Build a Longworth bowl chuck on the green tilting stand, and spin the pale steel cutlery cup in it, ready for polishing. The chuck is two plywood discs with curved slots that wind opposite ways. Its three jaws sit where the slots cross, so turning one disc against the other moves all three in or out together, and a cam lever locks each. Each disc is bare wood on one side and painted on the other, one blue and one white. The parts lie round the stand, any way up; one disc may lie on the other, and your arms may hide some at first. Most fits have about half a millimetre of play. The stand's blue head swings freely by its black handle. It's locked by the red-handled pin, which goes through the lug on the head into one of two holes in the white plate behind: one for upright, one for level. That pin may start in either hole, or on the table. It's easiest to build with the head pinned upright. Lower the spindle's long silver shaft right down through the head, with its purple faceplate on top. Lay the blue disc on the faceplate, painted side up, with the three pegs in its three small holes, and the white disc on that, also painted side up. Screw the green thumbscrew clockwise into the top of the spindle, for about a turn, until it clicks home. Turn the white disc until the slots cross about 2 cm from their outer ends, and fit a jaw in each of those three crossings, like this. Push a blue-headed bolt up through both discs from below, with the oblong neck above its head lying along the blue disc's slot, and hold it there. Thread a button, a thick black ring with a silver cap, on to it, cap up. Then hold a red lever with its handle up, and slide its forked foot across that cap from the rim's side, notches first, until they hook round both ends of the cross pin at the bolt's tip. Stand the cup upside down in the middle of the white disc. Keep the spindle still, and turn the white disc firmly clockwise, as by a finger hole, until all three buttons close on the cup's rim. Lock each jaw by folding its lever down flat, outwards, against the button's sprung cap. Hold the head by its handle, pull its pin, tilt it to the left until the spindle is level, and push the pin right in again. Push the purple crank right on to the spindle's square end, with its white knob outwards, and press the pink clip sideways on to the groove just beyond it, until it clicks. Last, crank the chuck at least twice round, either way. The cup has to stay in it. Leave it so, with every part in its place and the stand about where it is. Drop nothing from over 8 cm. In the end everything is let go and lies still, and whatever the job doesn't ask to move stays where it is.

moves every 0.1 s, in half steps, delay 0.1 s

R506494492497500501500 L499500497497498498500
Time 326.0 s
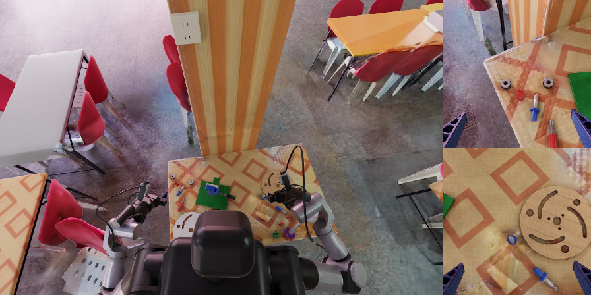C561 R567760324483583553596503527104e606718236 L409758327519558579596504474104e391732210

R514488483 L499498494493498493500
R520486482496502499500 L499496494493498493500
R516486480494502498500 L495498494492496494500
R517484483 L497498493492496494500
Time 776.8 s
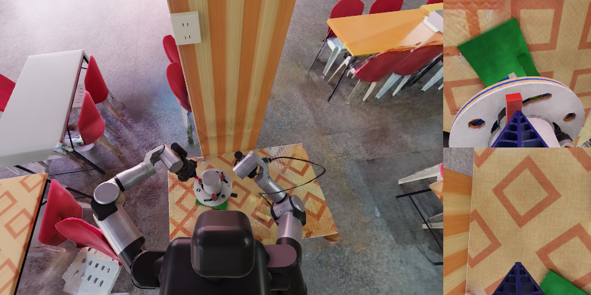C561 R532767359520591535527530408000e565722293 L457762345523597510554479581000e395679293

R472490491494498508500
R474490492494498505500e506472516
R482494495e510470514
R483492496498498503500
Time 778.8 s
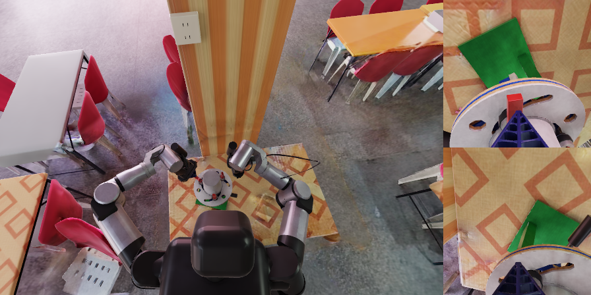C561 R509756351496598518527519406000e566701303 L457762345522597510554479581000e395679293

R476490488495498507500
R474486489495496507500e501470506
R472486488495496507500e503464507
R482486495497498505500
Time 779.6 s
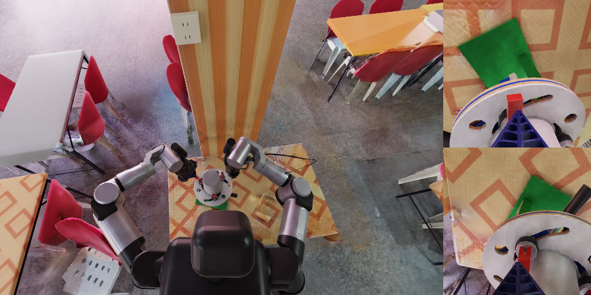C561 R500752347487598511528515405000e564696304 L457762345522597510554479581000e395679293

R480490494498498503500e499472504
R486492495498498503500
R487494494498498503500
R486494495498496503500
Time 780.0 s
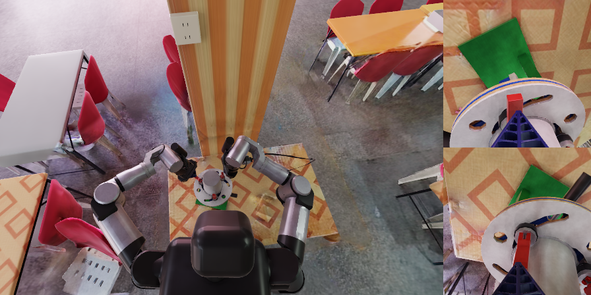C561 R497750345485598509529514405000e564693305 L457762345522597510554479581000e395679293

R485492494
R486492495498498503500
R487494494e499484502
R489496495498498503500e501482503
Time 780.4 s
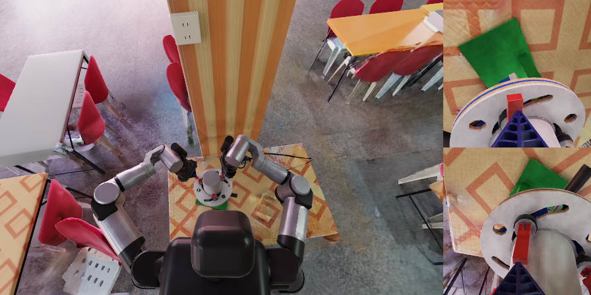C561 R494749344482598508530513406000e563692305 L457762345522597510554479581000e395679293

R492496497
R492496497
R492496497499498502500
R492498494
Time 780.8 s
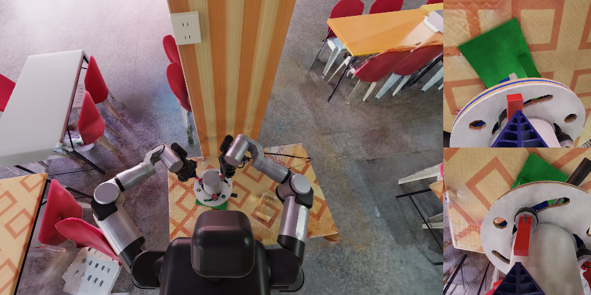C561 R493748344481598507530513406000e563691305 L457762345522597510554479581000e395679293

R492498494
R491496496499498502500
R491496496498496503500
R491496496
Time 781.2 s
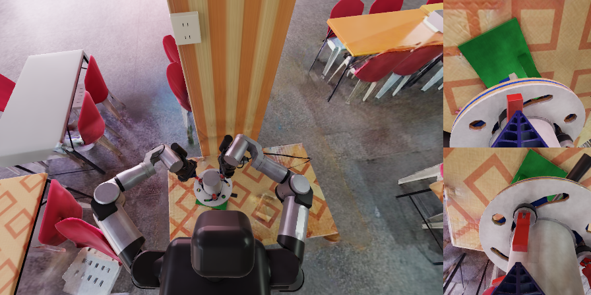C561 R492747344480598506531512406000e562690306 L457762345522597510554479581000e395679293

R491496496e497486501
R490496493499498502500e497484501
R495496497
R497498498
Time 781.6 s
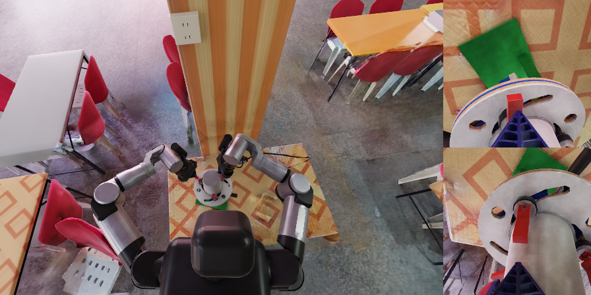C561 R490746343479598505532512406000e562689306 L457762345522597510554479581000e395679293

hold
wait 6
R502512501497500501500
R503524502
R504522501
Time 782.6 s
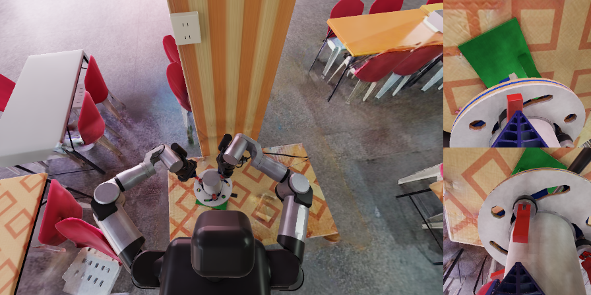C561 R490748343478598504532511406000e562689306 L457762345522597510554479581000e395679293

R504522501
R502526501
R503524499
R510510502
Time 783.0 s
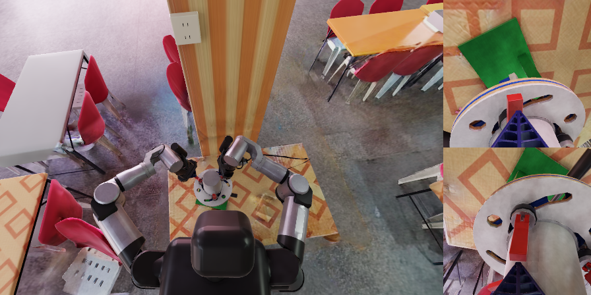C561 R491753343478598504531511406000e563692305 L457762345522597510554479581000e395679293

R520502506
R525502510
R525502510
R526506511
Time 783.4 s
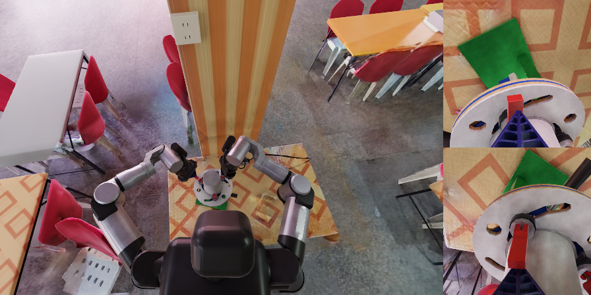C561 R495753344478598504532511406000e565692305 L457762345523597510554479581000e395679293

R525508510
R517506507
R515506506
R517510507
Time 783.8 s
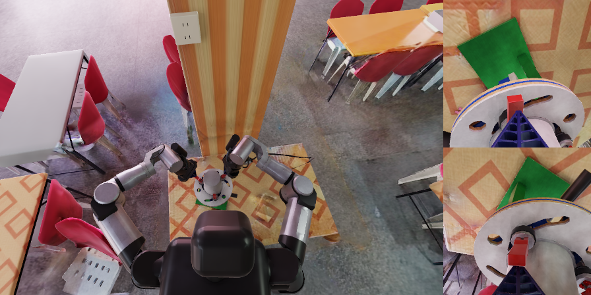C561 R498754346478598504532511406000e567693304 L457762345523597510554479581000e395679293

R518510505
R515510506
R515512506
R514512505
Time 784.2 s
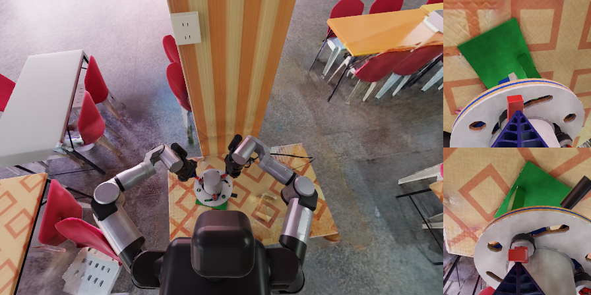C561 R500756346478597504532511406000e568693303 L457762345523597510554479581000e395679293

R514512505
R511512505
R509512504
R509510504
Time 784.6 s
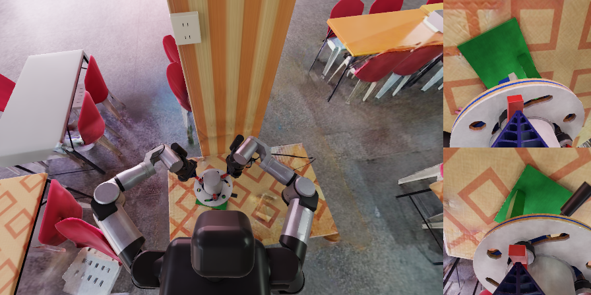C561 R501758347478597504532511406000e569694303 L457762345523597510554479581000e395679293

R508510503
R510510502
R510512502
R509510501
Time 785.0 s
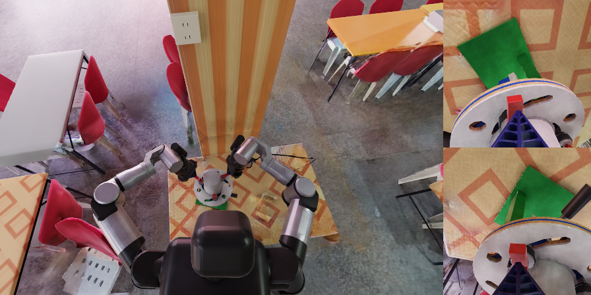C561 R502759347477597504532511406000e569695303 L457762345523597510554479581000e395679293

R509510501
R509512501
R509514501
R509512501
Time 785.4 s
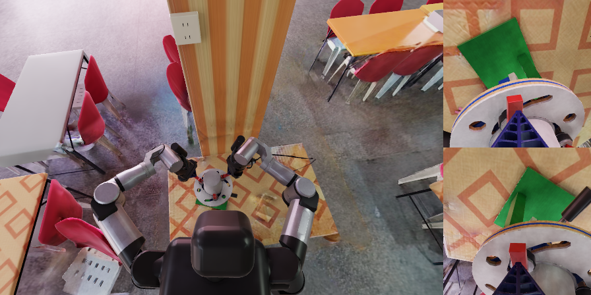C561 R503761347478598504532511406000e569695303 L457762345523597510554479581000e395679293

R505508503
R503508502
R504510501
R504508501
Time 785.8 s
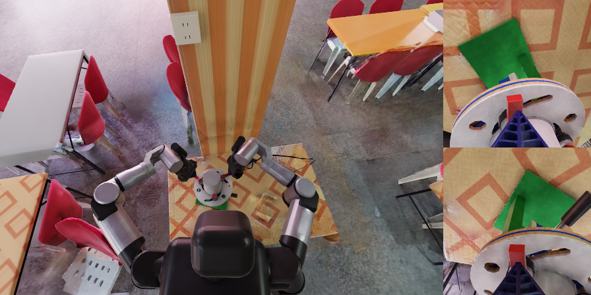C561 R503762348478597504532511406000e570696302 L457762345523597510554479581000e395679293

R503506499
R503504499
R504504501
R504504501
R503504499
R503504499
R504504501
R503504499
R503504499
R503504499
R503504499
R504504501
R504504501
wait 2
R509480494498502503500
R518456488496504509500
R517462485496506517500
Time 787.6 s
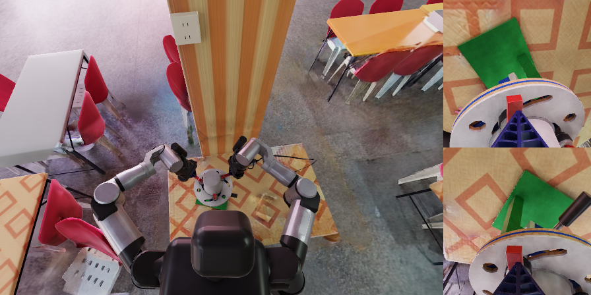C561 R506759346476597502530510405000e573696301 L457762345523597510554479581000e395679293

R511480481495506518500
R509490480494506515500
R502488480495506518500
R498488474494508520500
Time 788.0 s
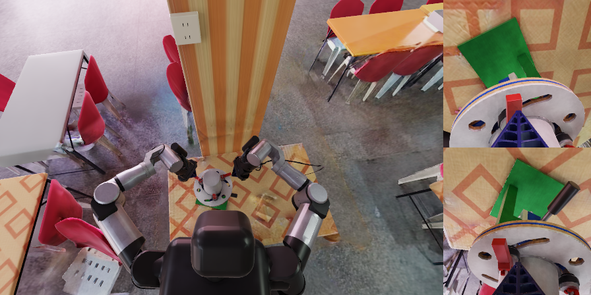C561 R508756342464593500525509404000e581697297 L457762345523597510554479581000e395679293

R498490472494508520500
R491488474494508520500
R488486475492510519500
R487486476492510519500
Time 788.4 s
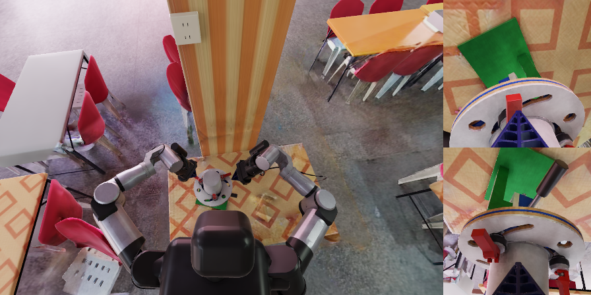C561 R507755336451587497517506402000e587700291 L457762345523597510554479581000e395679293

R488488482493506514500
R485488483494506513500
R480484484494508513500
R480486479494508513500
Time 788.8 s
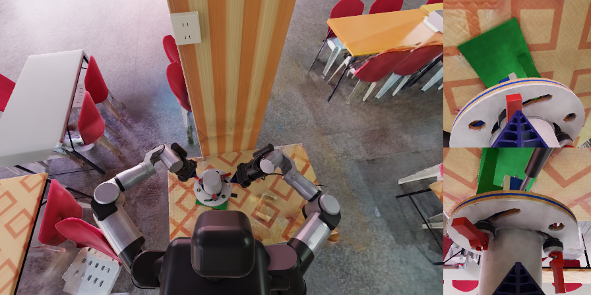C561 R504754332443582495511502401000e591702288 L457762345523597510554479581000e395679293

R479486481493506514500
R486488485495504511500
R484488489496506509500
R479486485495506511500
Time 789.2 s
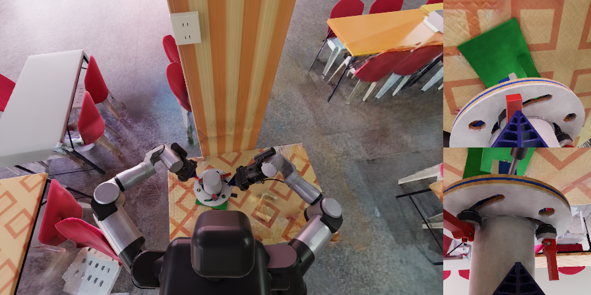C561 R500752328437577494507498400000e593704285 L457762345523597510554479581000e395679293

R475486483493506510500
R476486486493506510500
R477486487495504511500e500520490
R480488486496504509500e500520490
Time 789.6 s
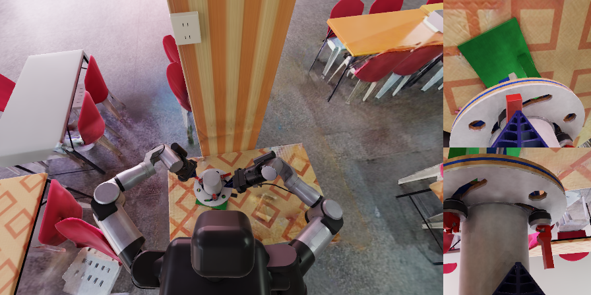C561 R496750325431572493503494400000e593706284 L457762345523597510554479581000e395679293

R481488489495504507500
R481488492497504505500
R482490495498502506500
R485492494498502506500
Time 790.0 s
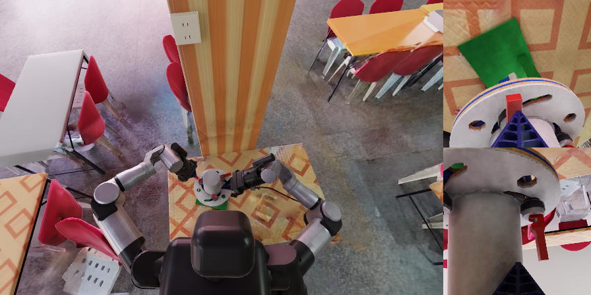C561 R492749323428569493501491400000e593709283 L457762345523597510554479581000e395679293

R485492494
R486490495498502503500
R488490496
R488492496499502504500
